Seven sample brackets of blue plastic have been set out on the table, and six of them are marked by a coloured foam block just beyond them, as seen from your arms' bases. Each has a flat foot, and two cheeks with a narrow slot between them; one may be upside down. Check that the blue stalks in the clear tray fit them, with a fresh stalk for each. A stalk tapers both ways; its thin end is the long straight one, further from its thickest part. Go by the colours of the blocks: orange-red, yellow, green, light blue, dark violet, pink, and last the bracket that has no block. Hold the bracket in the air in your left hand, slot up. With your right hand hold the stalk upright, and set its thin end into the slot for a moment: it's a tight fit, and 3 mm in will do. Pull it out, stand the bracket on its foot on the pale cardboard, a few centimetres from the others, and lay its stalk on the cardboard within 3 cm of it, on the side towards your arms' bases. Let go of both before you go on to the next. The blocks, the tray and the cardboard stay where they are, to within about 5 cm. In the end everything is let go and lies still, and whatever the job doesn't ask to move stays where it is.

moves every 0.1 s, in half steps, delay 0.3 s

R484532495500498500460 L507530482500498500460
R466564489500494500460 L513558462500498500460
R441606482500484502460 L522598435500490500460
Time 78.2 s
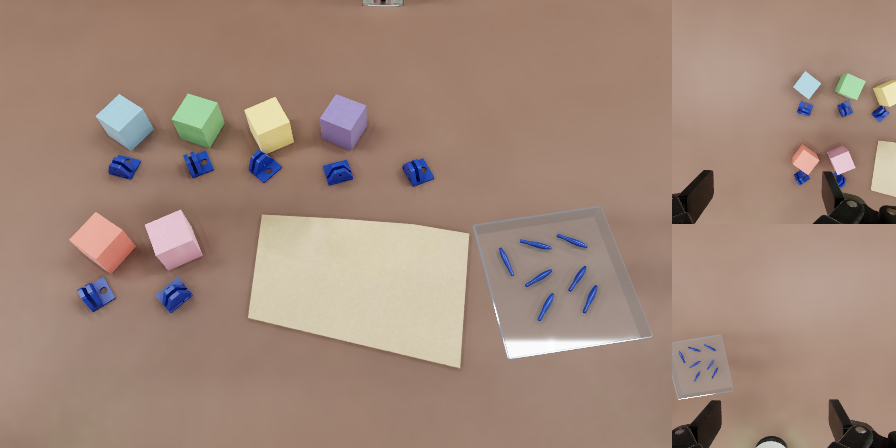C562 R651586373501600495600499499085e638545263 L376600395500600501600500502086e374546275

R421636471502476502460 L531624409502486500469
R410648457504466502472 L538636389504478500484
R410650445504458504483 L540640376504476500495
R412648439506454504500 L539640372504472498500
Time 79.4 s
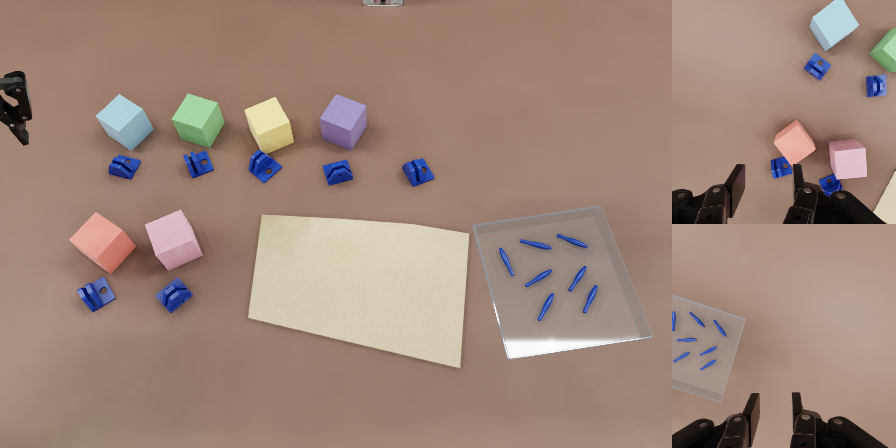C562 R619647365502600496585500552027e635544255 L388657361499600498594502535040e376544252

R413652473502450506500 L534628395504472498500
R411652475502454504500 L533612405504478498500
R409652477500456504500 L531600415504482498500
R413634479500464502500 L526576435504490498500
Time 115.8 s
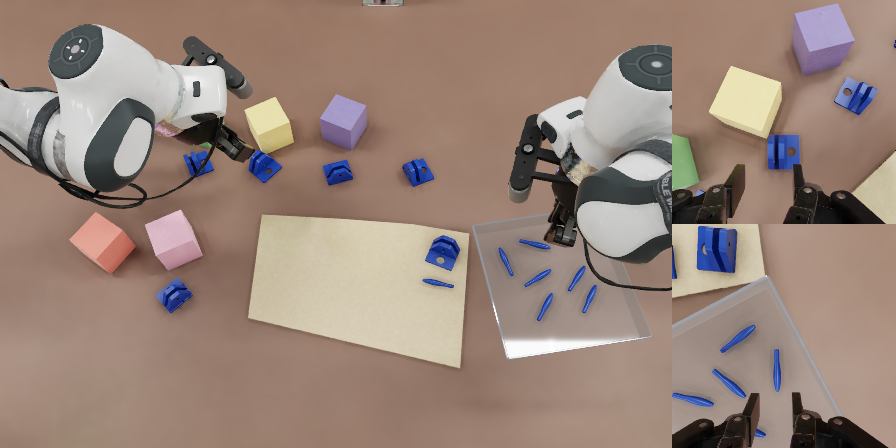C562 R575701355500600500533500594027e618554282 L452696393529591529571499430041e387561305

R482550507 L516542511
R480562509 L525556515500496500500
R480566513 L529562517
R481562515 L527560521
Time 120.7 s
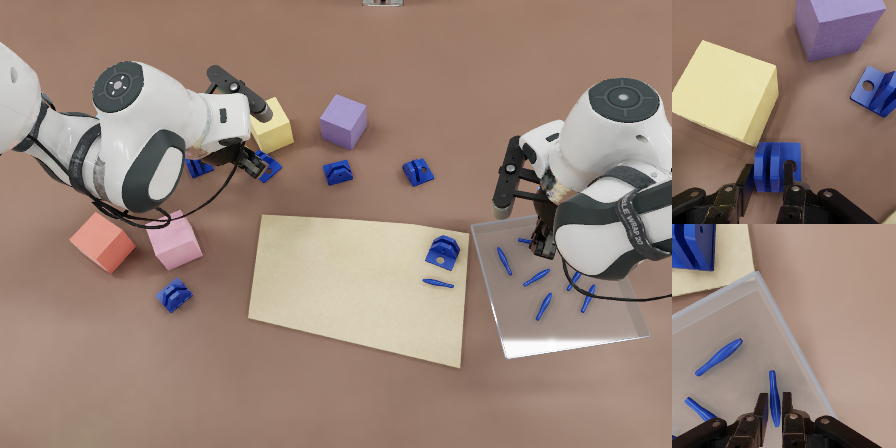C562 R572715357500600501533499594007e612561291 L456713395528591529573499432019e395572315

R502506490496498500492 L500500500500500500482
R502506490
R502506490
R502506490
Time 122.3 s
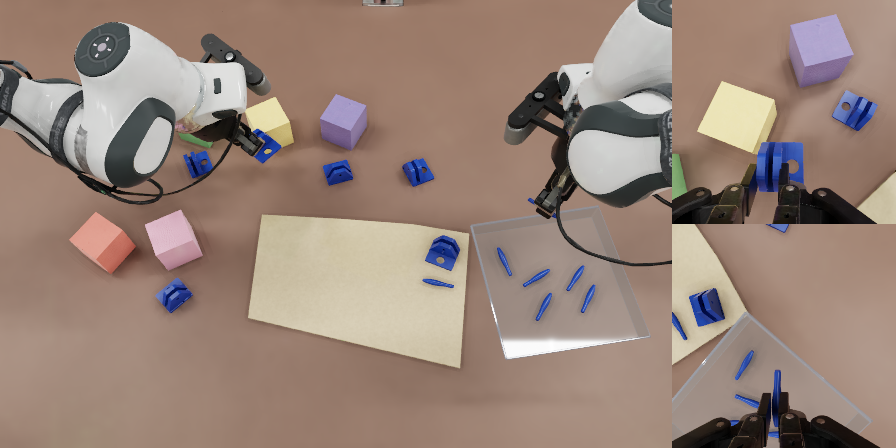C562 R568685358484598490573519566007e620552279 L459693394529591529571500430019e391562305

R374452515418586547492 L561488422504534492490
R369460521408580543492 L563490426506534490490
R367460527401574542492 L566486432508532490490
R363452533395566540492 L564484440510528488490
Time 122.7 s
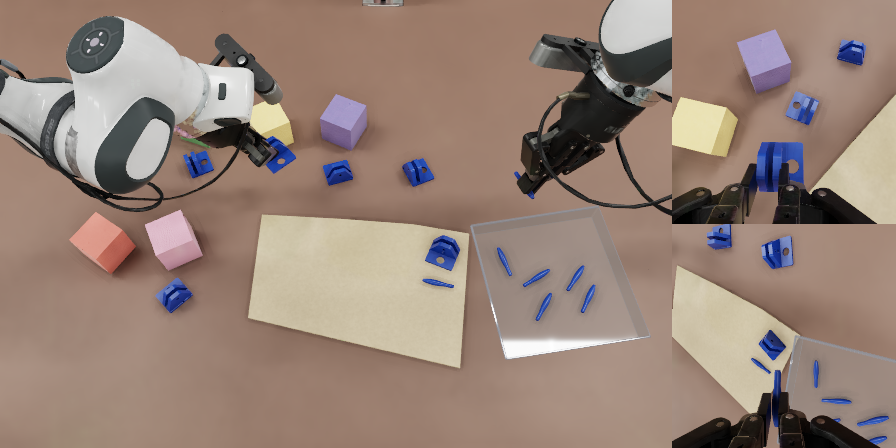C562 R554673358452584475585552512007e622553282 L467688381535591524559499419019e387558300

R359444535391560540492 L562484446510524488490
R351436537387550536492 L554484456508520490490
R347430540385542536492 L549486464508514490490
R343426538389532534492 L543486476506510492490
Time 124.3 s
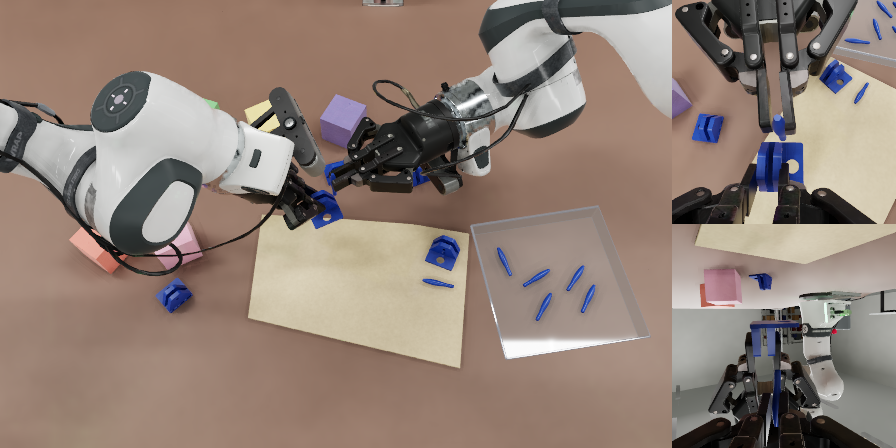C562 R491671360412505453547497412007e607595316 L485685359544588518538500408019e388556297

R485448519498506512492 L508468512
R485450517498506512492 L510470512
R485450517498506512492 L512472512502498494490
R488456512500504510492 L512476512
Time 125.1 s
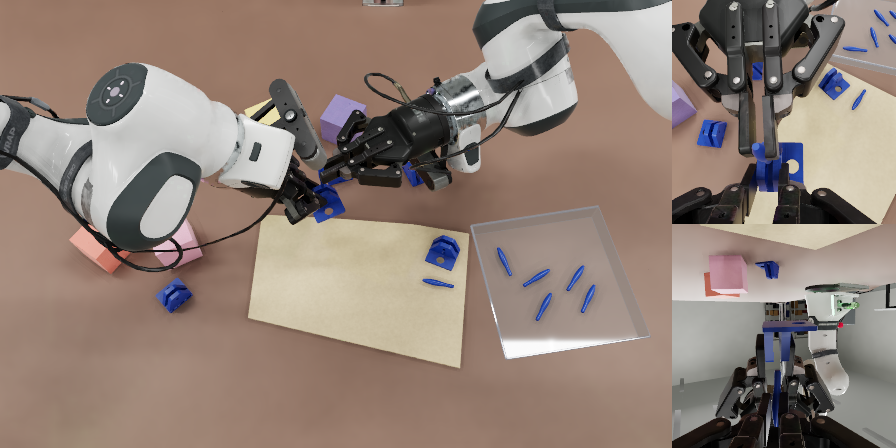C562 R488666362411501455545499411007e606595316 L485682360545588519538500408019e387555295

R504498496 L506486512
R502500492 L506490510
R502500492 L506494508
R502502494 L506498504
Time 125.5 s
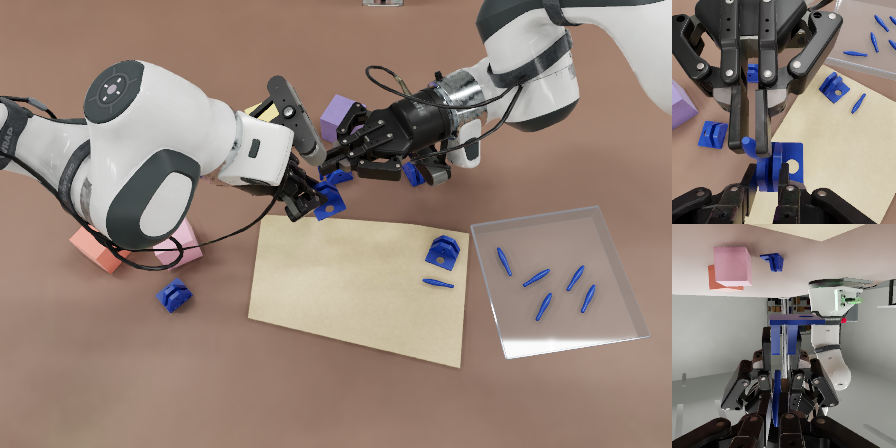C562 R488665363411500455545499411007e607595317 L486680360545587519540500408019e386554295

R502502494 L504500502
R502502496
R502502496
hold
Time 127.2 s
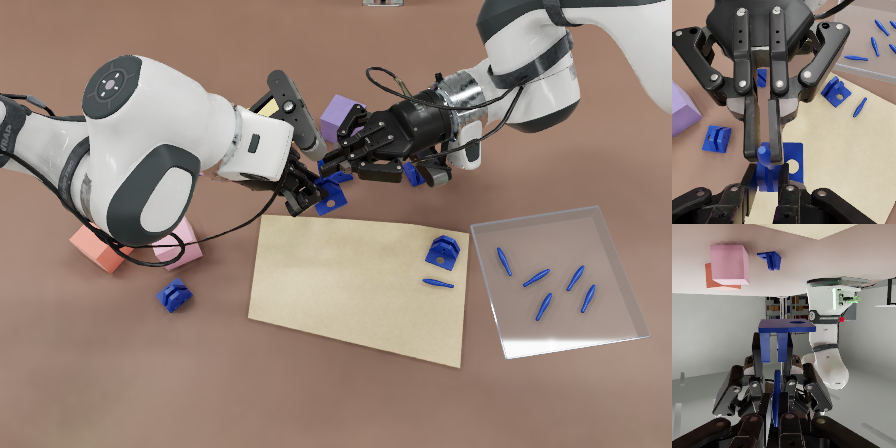C562 R488664362411499455545500411007e607595316 L486680361546587520539500408019e386554295

L500488496
L498486498
L492488502
L490488504
L488488504
L488486502
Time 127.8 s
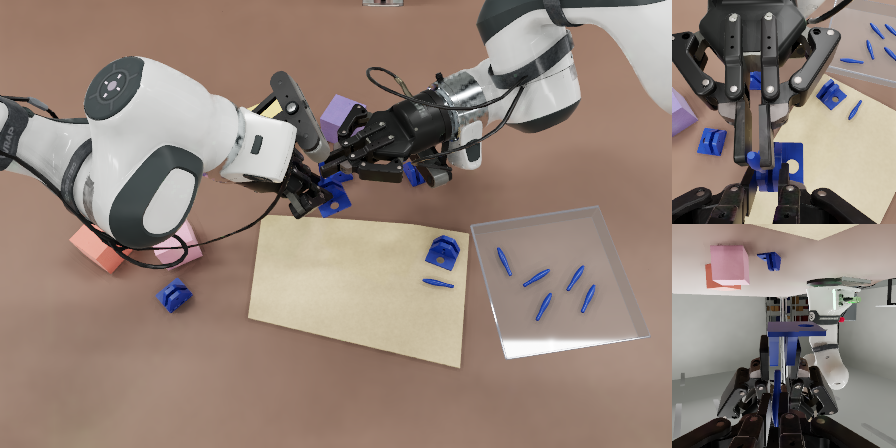C562 R489665362411500455545500411007e607595316 L488679360547586519539499408019e386554295

L488484502
L486484503
L484482503
L484482501
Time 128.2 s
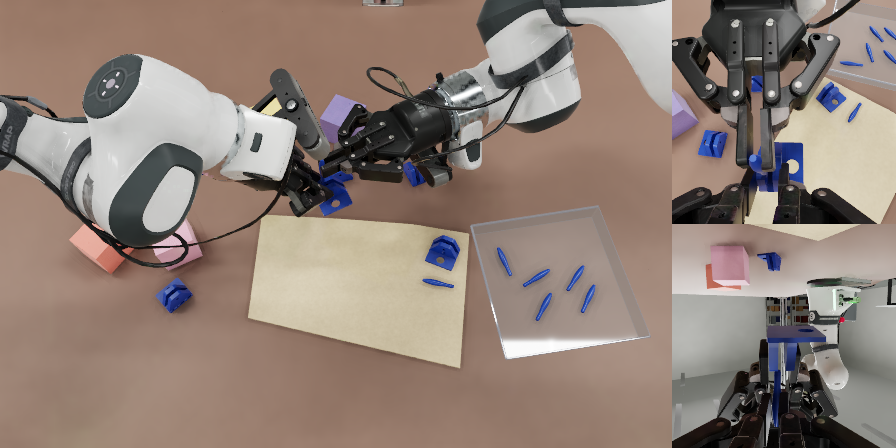C562 R489665362411500455545500411007e607594316 L488678360548586519539499408019e386554295

L482484501
L484486501
L484486501
L484488501500500506490
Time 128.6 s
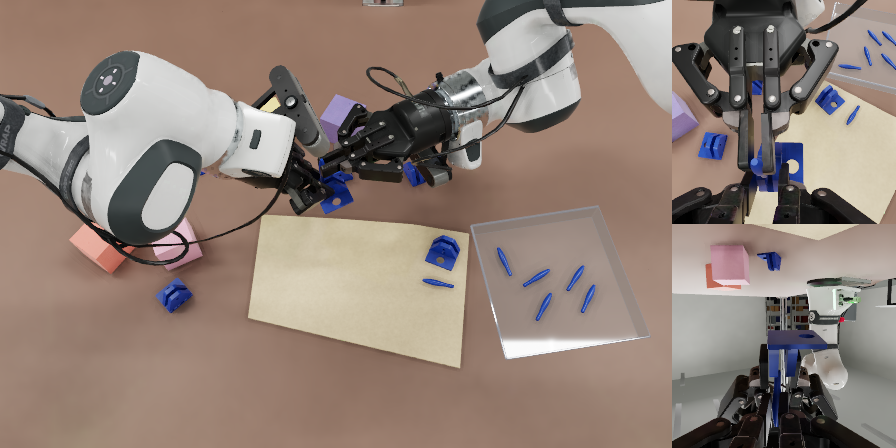C562 R489664362411500455545500411007e607594316 L488677360548585519539498408019e385554295

L484488501500500506490
L484488503502500506490
L484488503
R502504502 L486488505
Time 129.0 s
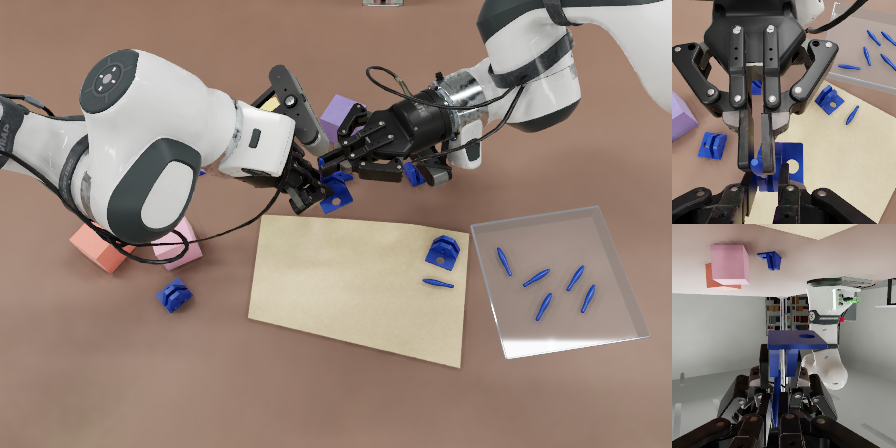C562 R488664362411500455545500411007e607594316 L488677360548586518539498408019e385554294

R502506502 L488490504
R504510500 L490494504
R506512500 L492496502
R506516500 L494500502
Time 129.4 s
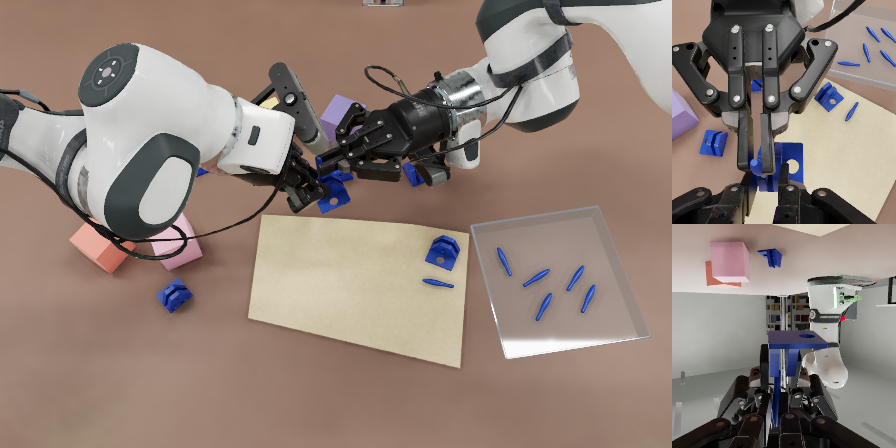C562 R488663362411499455545500411007e607594316 L487676360547587518538499408019e385553293

R506516500 L494500502
R508516500
R508518500
R506514498 L504504496
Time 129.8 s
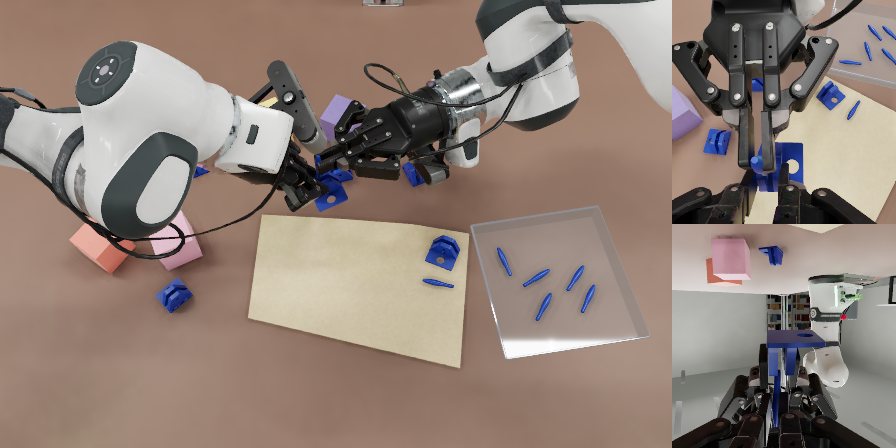C562 R488662363411499455545500411007e607594316 L486675361546587519538500408019e385552292

R502506494 L504506494
R498502492 L504508494
R498500494 L504508496
R496498496 L504506498
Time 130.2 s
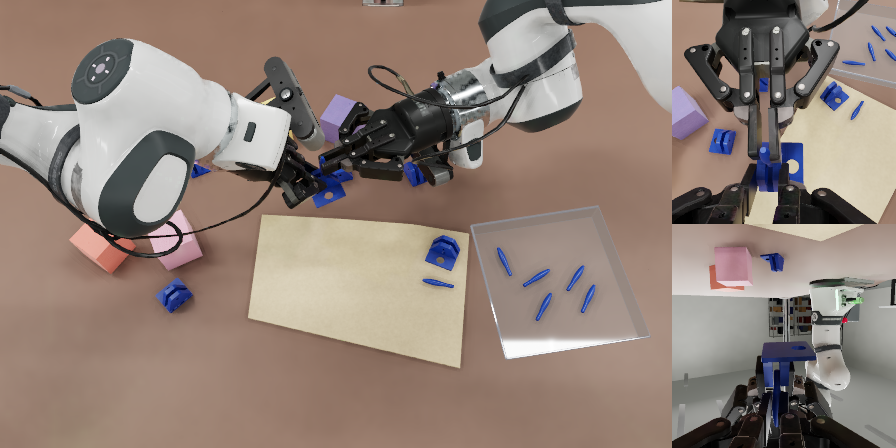C562 R489665363410500456544499410007e607594316 L486674361545587520539501408019e385552291

R496498498 L504506500
R496496498 L504506500
R496496500 L504504502
R498496500 L504504502
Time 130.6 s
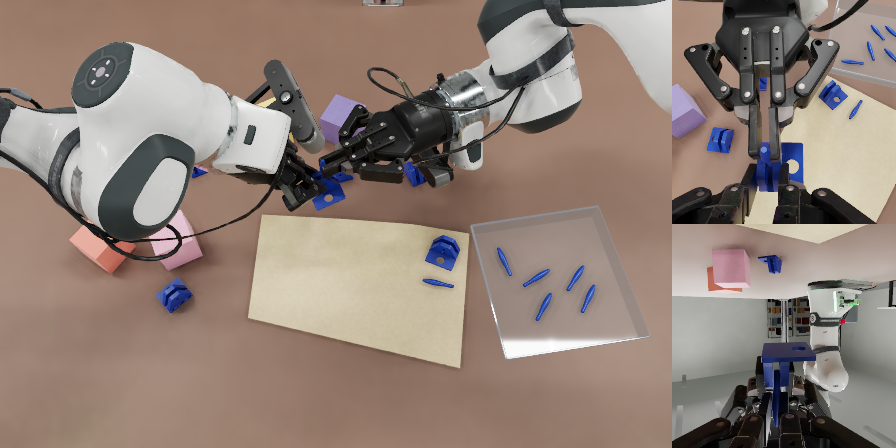C562 R489665362411501455545499411007e607594316 L486675360545587520539501408019e385552291

R498494502 L504504502
R498494502 L504502504
R498496502 L504502504
R500498504 L504502502
R502498504 L504506502
R504498504 L504508502
R504498502 L504516502
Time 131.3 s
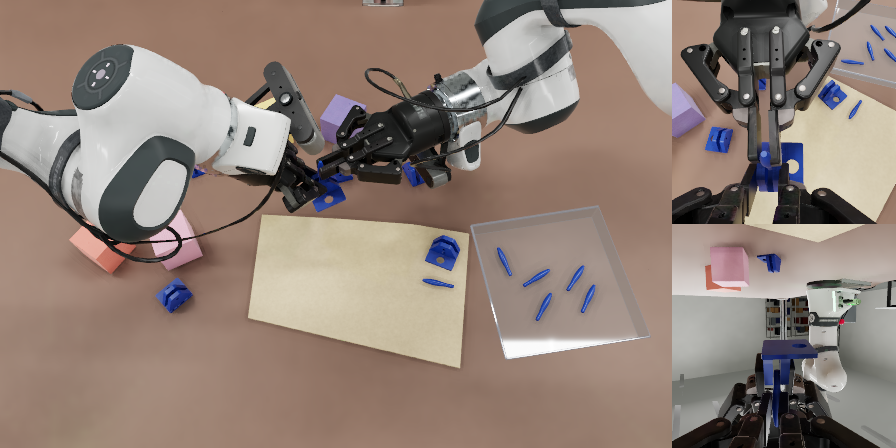C562 R488665362411500455545500411007e607594316 L486675360546587520540500408019e385552291

R502498502 L504522500
L504530500
L504532500
R500496502 L522540497500506502490
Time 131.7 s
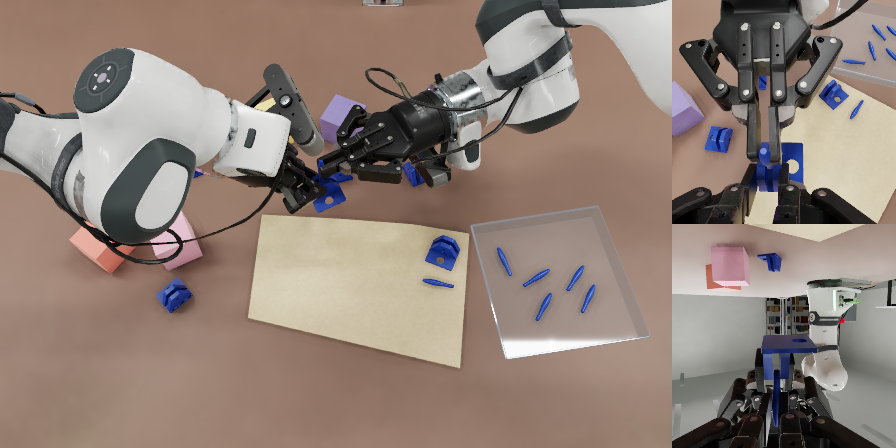C562 R488665362411500455545500411007e607595316 L486677361546586520540500408019e386553293

R500494502 L544546492500510502490
R532484513 L572544489498524506490
R565472522 L594542489498538510490
R607478512520502497492 L598536492496548512490
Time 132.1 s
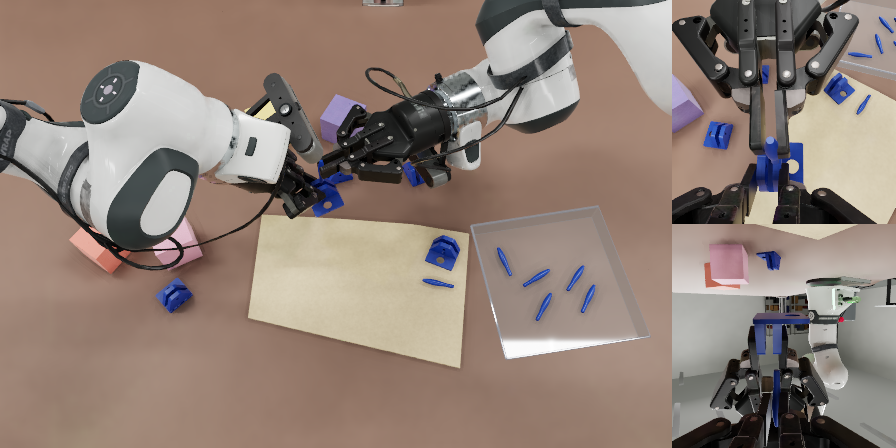C562 R488664362411499454546500411007e608595317 L485683361545587520540501408019e388556297

R638486495540502493492 L592532499496554512490
R653500464560500490492 L584532503498558510490
R658508438574498487492 L578534505498558510490
R657512422580494485492 L578540501498558508490
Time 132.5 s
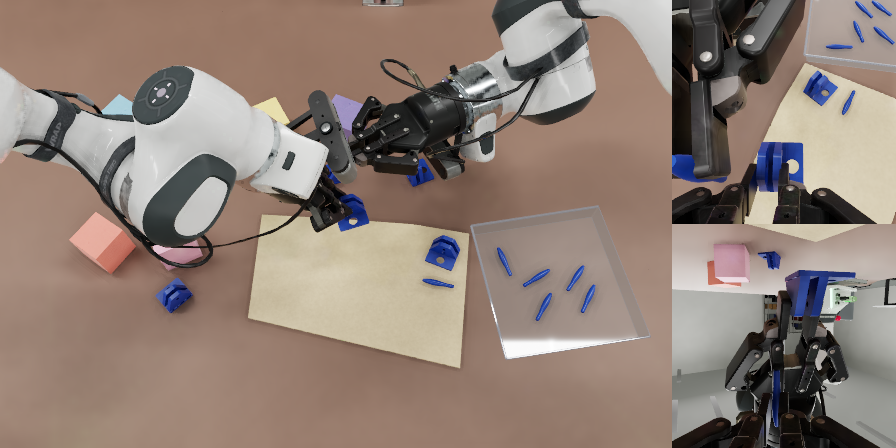C562 R498664366411501454546506411007e612591316 L498688358544589511522501402019e393561303

R655516418584492485492 L580546497496560506490
R655518418584488485492 L568564498496552504490
R657518422582486485492 L556582500496546502490
R657518426580482485492 L538584503498530500490
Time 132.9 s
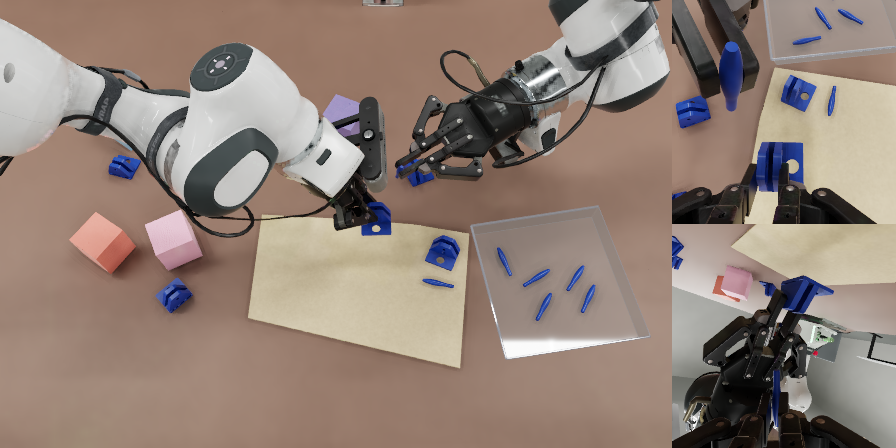C562 R520667359414521453551536422007e619576309 L506694359541591499494501400019e397570312

R656516430580478485492 L524578503498520500490
R636512439578474487492 L514554503500512502490
R616506446578470487492 L510530506502508500490
R577506461576466485492 L510510506504508500490
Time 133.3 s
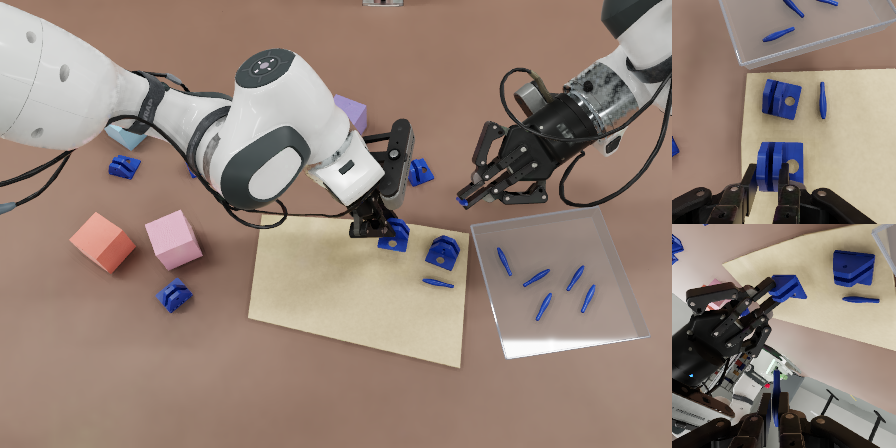C562 R541672349421544456562559448007e623562296 L512707358540591490478499402019e400581320

R547508474574464485492 L508500504504508500490
R523518483571460483492 L504502502504506502490
R512526488569456483492 L504504502504506502490
R510538490565452482492 L504504502504506502490
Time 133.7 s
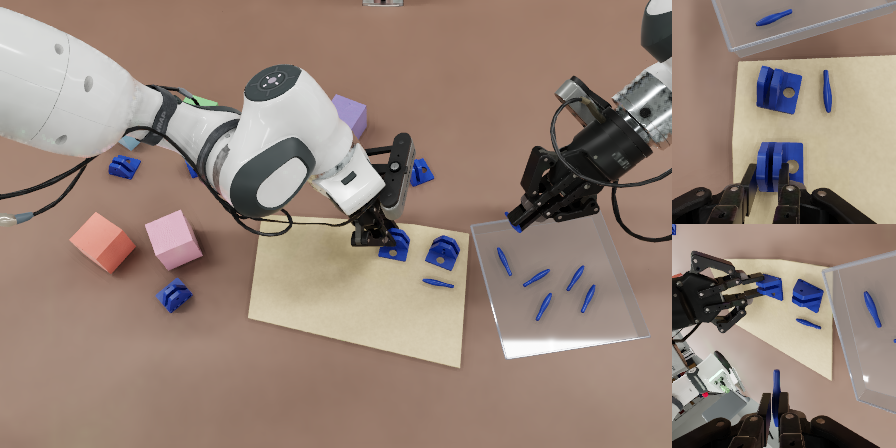C562 R554676344432563462572568484007e625554285 L512712358540591489477498403019e401586323

R514544491563448482492 L504502502504506502490
R516542493559446480492 L504502502504506502490
R518538495557444480492 L504502502504506502490
R516532497553442478492 L504502500
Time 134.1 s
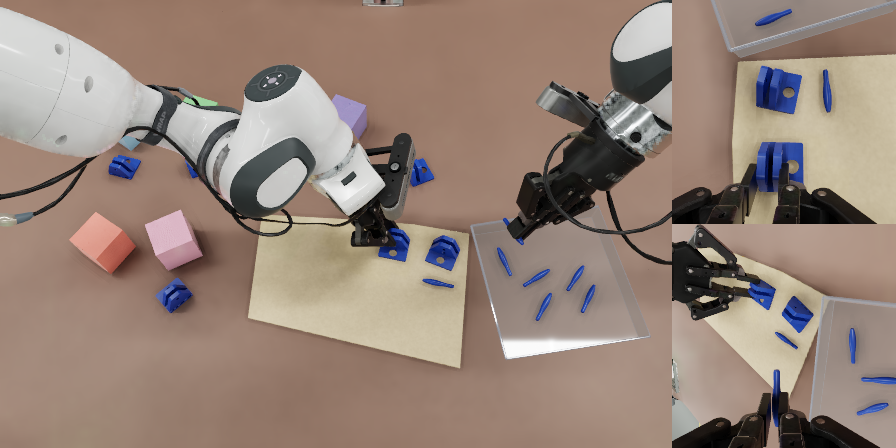C562 R554683343448580470577559525007e623552280 L512712358540591489477498403019e401586323

R516528497549440476492 L502502500
R514522497545440474492 L502502500500502500517
R512518500543438474492 L502502500500502500517
R484512501539436475492 L492468502500502500517
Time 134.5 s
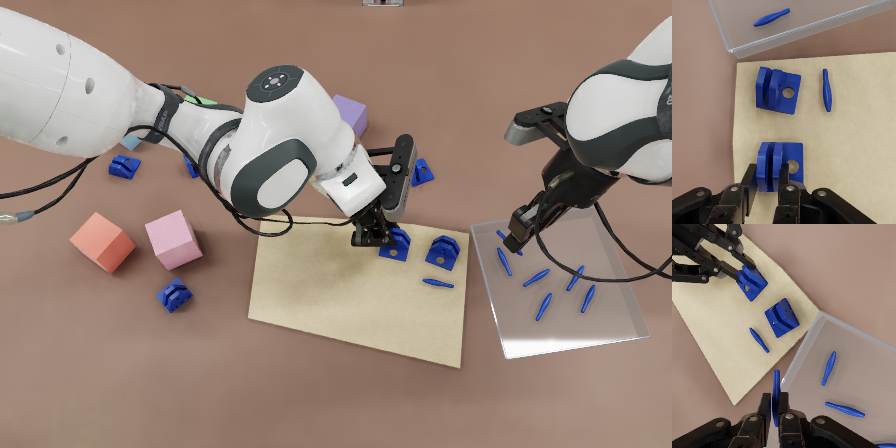C562 R555691343467592479569539561007e620552278 L513712358540591490475500403019e401586323

R456508502535436473492 L484434507498500500510
R412510501529444473492 L451408524500498502500
R376512505523450473492 L413388539498496504500
R352518511515470483492 L376396553498494506500
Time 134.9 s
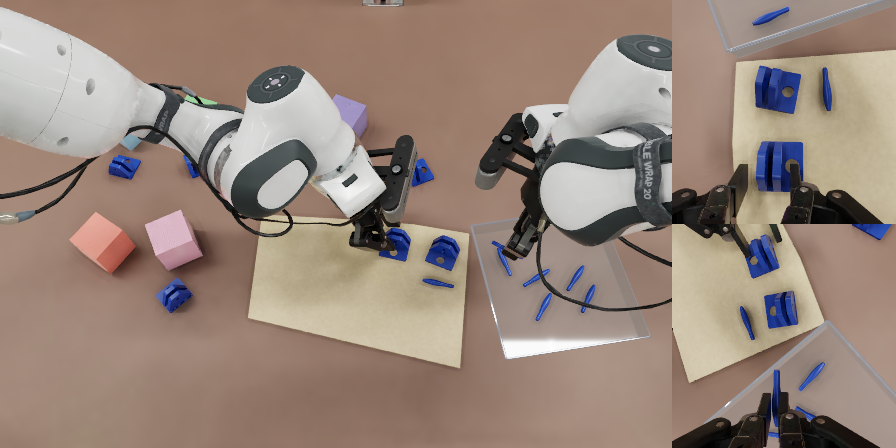C562 R554694342487599490545515588007e616553277 L513711359540591490475500403036e400584322

R346522516508486490492 L350412553498492506500
R349530524504498496492 L342432546496492506500
R355534527 L343444538496492506500
R387560536502506496492e424582555 L365452525496492506500
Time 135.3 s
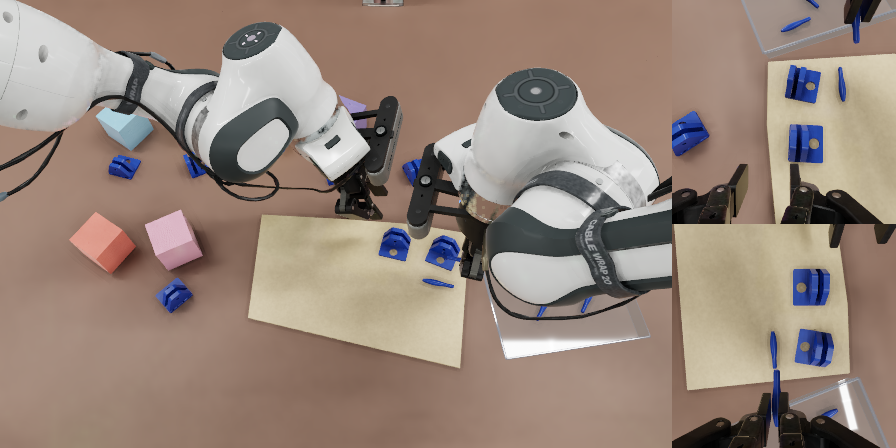C562 R534695339498600498524502597007e607557280 L502698370539592493478502402036e392579321

R419582541502506496492e430586557 L385454516496494504500
R455586536502506498492 L424464495496498504500
R479582531 L455472478
R489556522 L479480467
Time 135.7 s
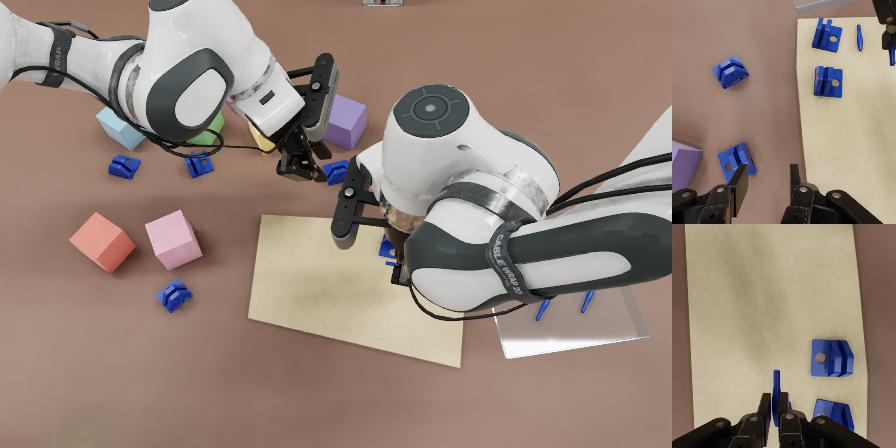C562 R515702341500600499523501597007e596567286 L482693382538592495483502401036e381573319

R497530520 L489482464
R501510518504504502492 L489482466
R503500518504504502492 L483484475
R505500516504504502492 L482486487
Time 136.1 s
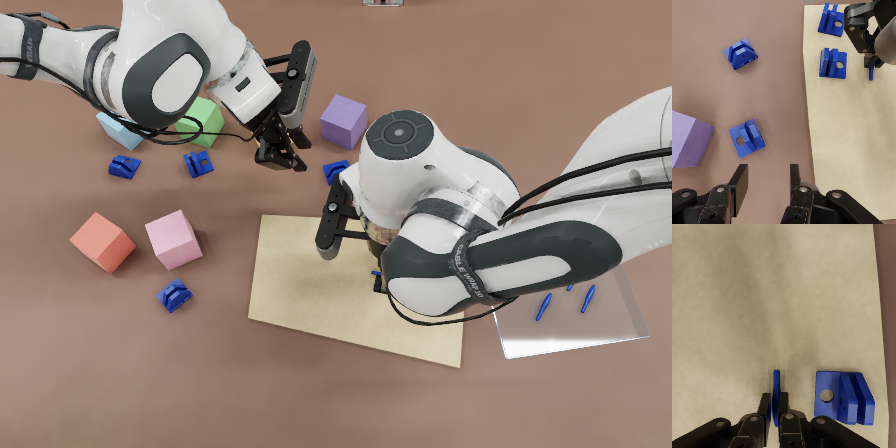C562 R513714343500600497523503597007e591575292 L479691382537593495483501401036e378570317

R505502514504504500492 L486492495
R505502514504504500492 L492498500
R505502514504504500492
R505502514504504500492 L506504502
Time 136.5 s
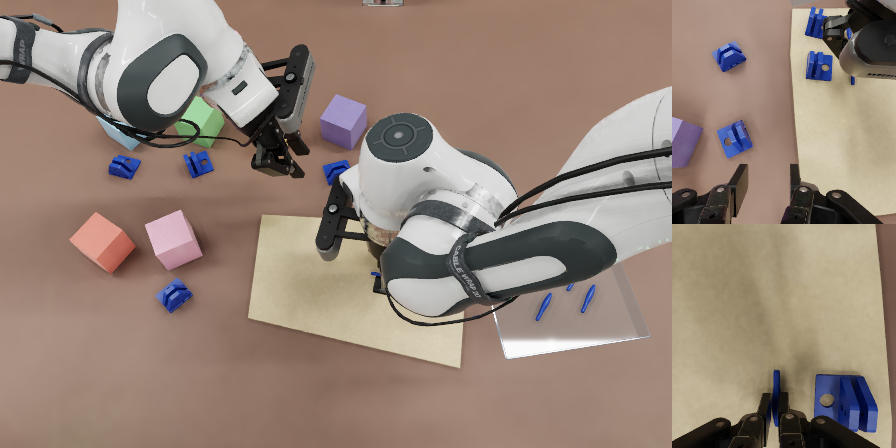C562 R513714343500600497523503597007e590576292 L477689379536593494483500401036e378568315

R505502514504504500492 L508502504
R505502514504504500492 L508502504
R502502510 L508502504
R500502506 L508502504
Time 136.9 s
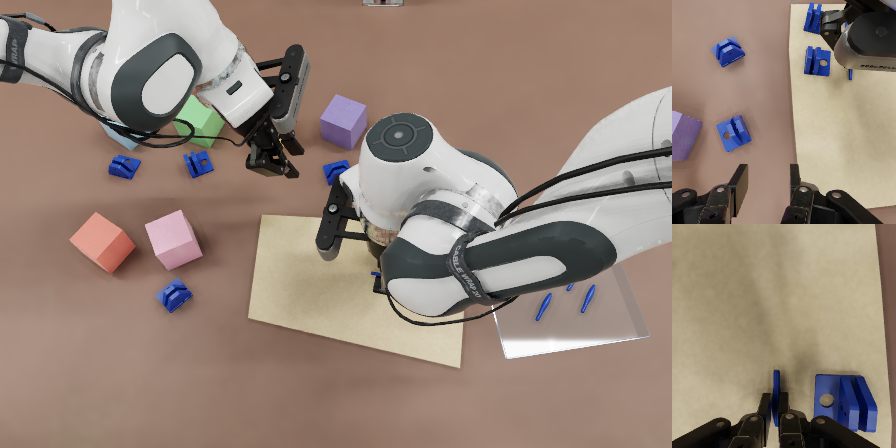C562 R513714343500600497524503597007e590576292 L476689378536593494483500401036e377567314

L508502504
L508502504
L508502504
L508502504
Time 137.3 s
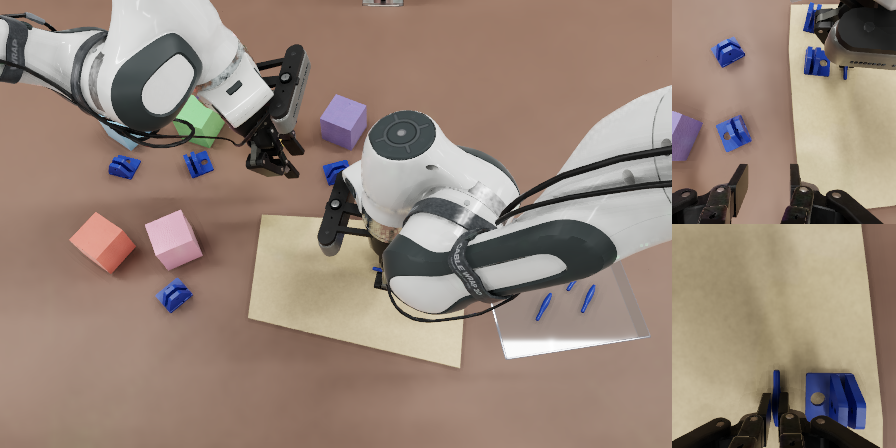C562 R514714345500600499525501597007e590576292 L476689378536593494483500401036e377567314

L506502506
L506500506
L504500506
L504498504
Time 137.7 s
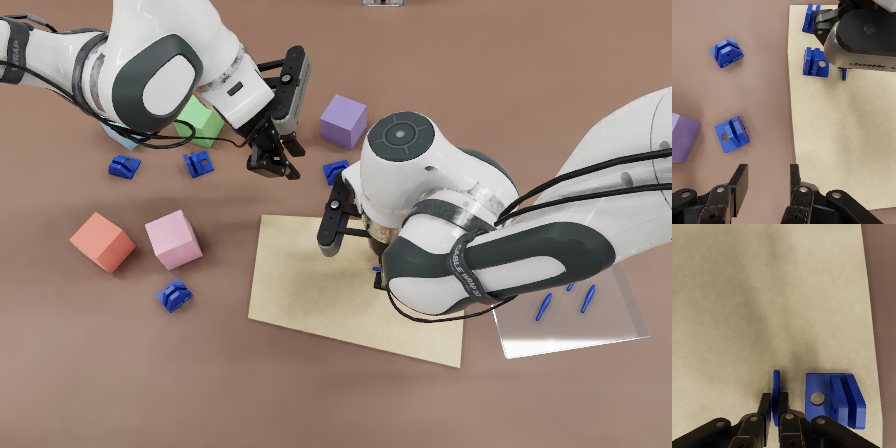C562 R514714345500600499525501597007e590576292 L476689378536593493483500401036e377568314

hold
hold
hold
hold
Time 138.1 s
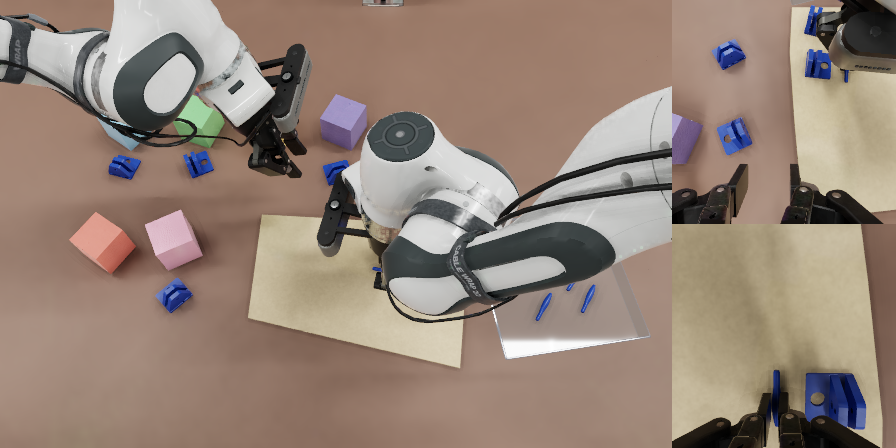C562 R514714345501600499525501597007e590576292 L477689379537593493483500401036e377568315

hold
R500502498500500502514
R500502498500500502512
R500502498500500502512
hold
R502500496
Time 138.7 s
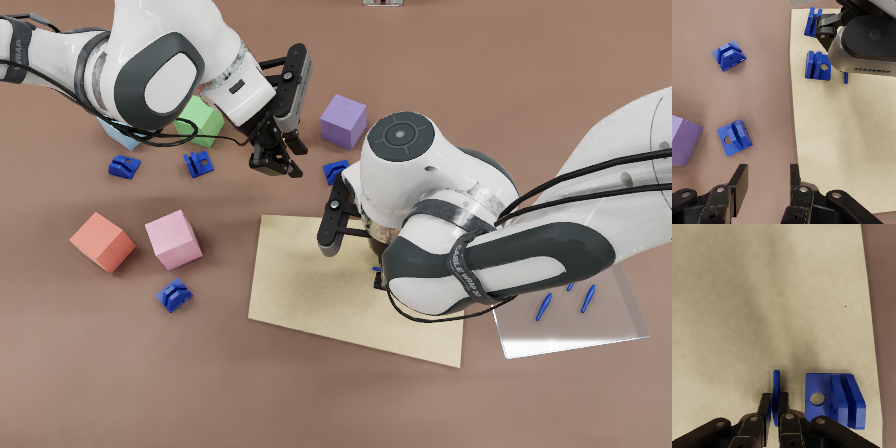C562 R513714345500600499525501597015e590576292 L477689379537593493483500401036e377568315

R502500496
R502500496
R502500496
R502500496
R502500496
R502500496
R502494496 L472502507498494502505
R502486496 L448502514498490504505
R502474494 L431500517492466510505
R502460492 L421496517489444514500
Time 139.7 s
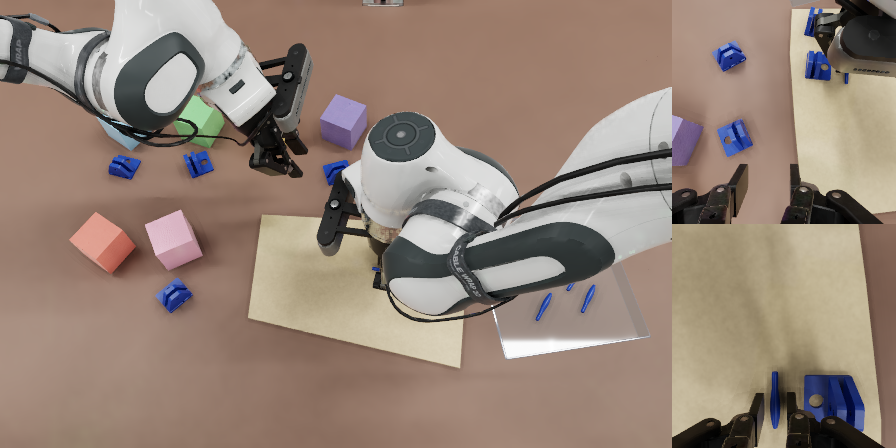C562 R513715345500600499525501597019e590576292 L477689379537593493483500401036e377568315

R499438486 L420492511487424520500
R499418482 L422488501489414524500
R499394476 L430488495491408524500
R503380468 L436486490493404524500
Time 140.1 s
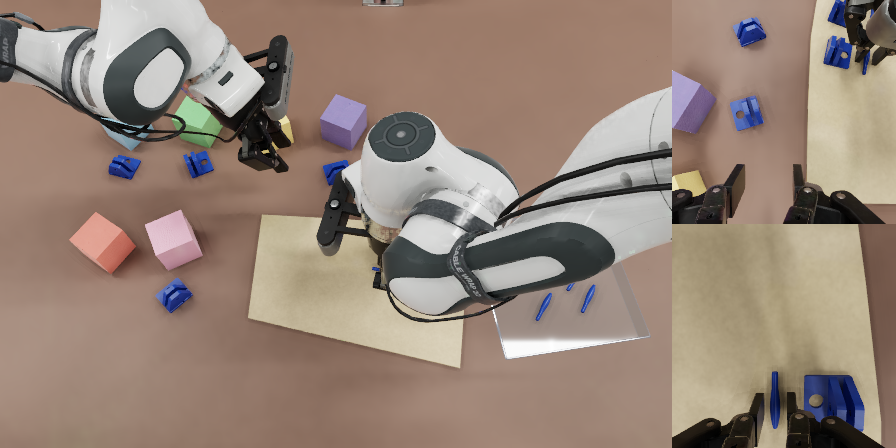C562 R513714346500600500525501597019e590575291 L468691384534594496505494400041e378566313

R537400463496496498508 L438486490495402520500
R571426459496490498508 L436490492499402520500
R610452456496468498508 L432494496501404518500
R639466457494446498500 L432498496503404516500
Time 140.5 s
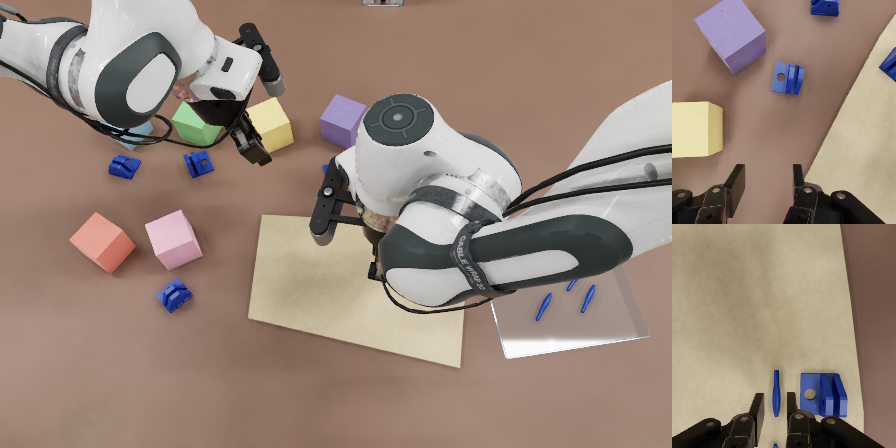C562 R511703346499600501524499597019e593571289 L460690386522597504552492415041e383562307

R655468460494420500500 L432500498506404512500
R665466460496402500500 L432502496508404512500
R667462458496390502500 L430504497512404510500
R666460454498384502500 L430504497514404507500
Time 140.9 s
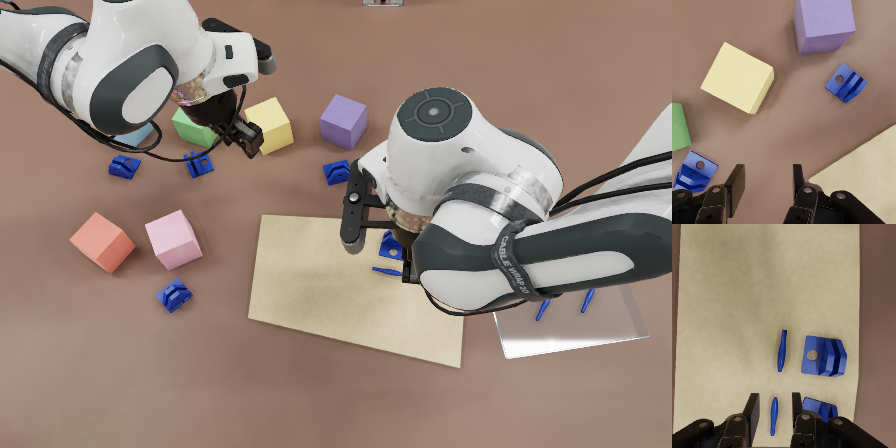C562 R526701343501600500503500600027e601563285 L453689388511599513587497451041e388558301

R660466454498388502500 L428508497518404503500
R656472454500396502500 L426512497520406501500
R637484457500416502500 L426518495518420499500
R621496462500432502500 L428524495516436499500
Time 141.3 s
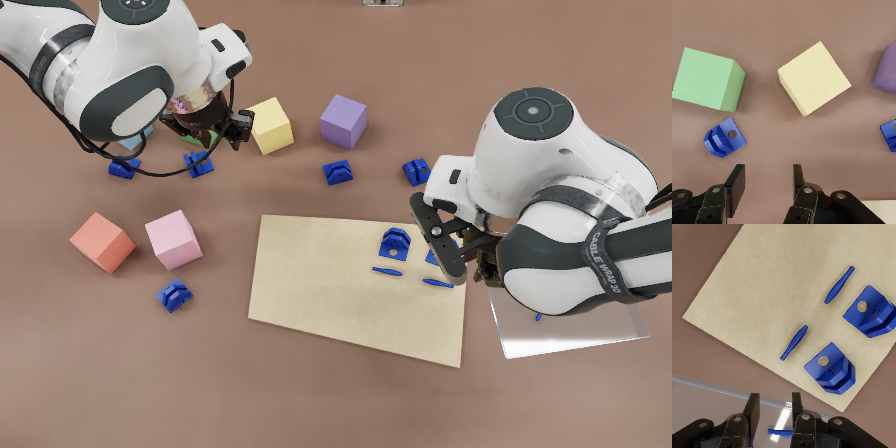C562 R549700340501600499448502585027e612556281 L444690391498598522600502499041e392557298

R589500467500456502500 L432526494510460500500
R565500474500474502500 L438530494506478500500
R539492481502486502500 L454526492502490500500
R522482487502492500500 L470520489
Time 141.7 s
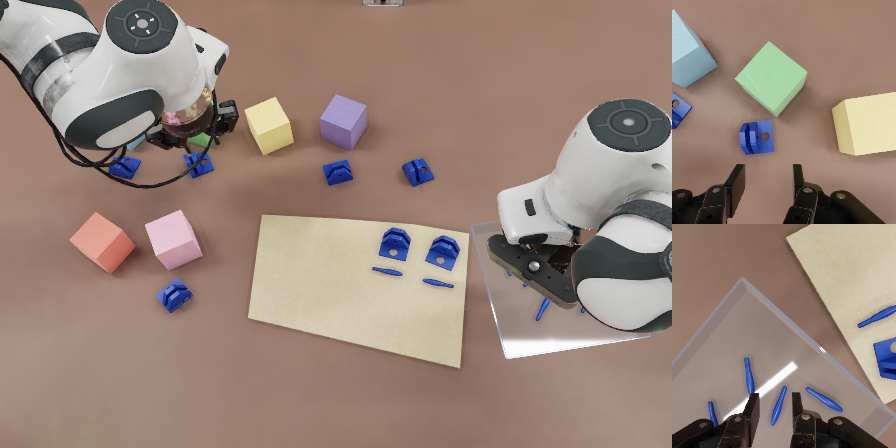C562 R568702337501600499420502560027e619551277 L436693393489595528593500536041e393557297

R512476492502494500500 L484516489
R510474494 L490514488
R510474496 L490514488
R510474496 L490514488
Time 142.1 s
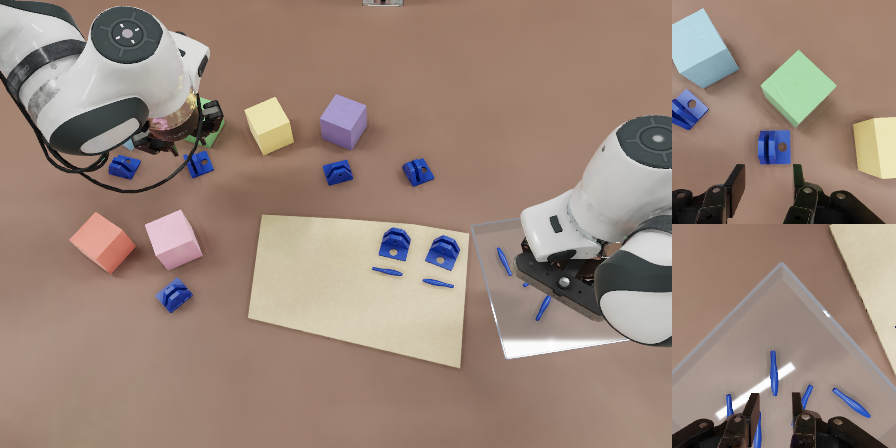C562 R571705335501600499418501557027e620551276 L431694393489595529592499539041e393557297

R510474494 L490512488
R510480494 L492508492
R508486494 L494504498
R504494496 L496500502
